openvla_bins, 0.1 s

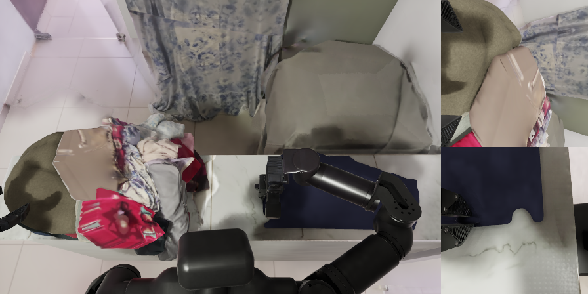R 173 188 1110, 2 44 90, -100 -6 5, 9. L -577 140 834, 39 -36 85, 89 40 -23, 103. Camera 1103, -1 -45 -89

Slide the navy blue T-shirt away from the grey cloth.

112 129 128 128 128 128 0 128 128 128 128 128 128 255
